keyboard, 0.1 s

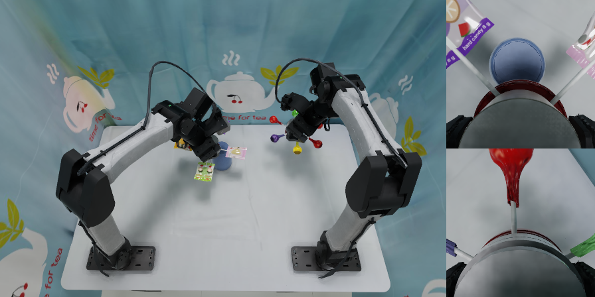R 227 692 466, -25 96 15, 63 4 78, 65. L -50 720 422, 34 92 18, 51 -3 -86, 65. Camera 874, -1 87 50, 100 1 0

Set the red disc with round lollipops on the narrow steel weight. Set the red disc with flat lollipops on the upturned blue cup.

R> a9 r1 w2 x41 L> d6 f6 w1 x41
